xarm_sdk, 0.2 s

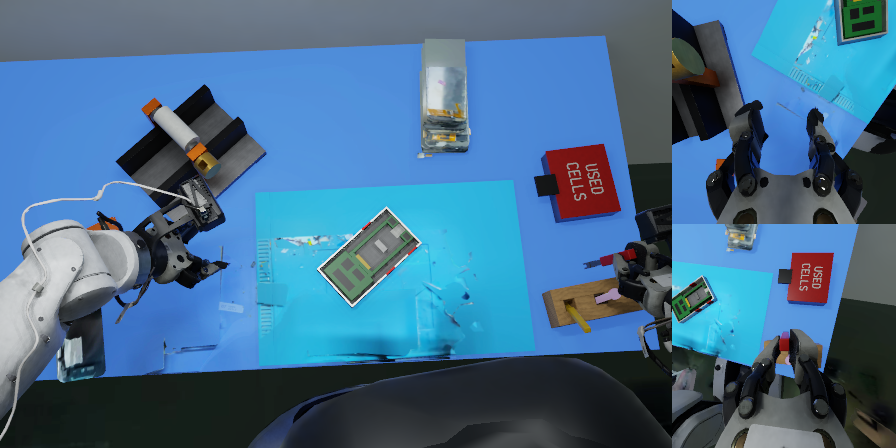R 287 -392 152, 64 14 -76, 7 -99 -12, 11. L 426 175 81, 19 -54 -82, -93 -38 3, 56. Camera 191 26 1005, 25 -5 -97, -19 -98 0
right.set_servo_cartesian([286.9, -392.3, 152.3, -171.0, -40.1, -1.7])
right.set_gripper_position(80)
left.set_servo_cartesian([425.8, 175.2, 80.6, 177.8, -35.0, -66.6])
left.set_gripper_position(395)

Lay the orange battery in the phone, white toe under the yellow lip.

right.set_servo_cartesian([270.1, -412.5, 148.5, -174.0, -38.5, -1.7])
right.set_gripper_position(0)
left.set_servo_cartesian([436.8, 200.6, 81.5, 178.3, -31.5, -67.3])
left.set_gripper_position(398)
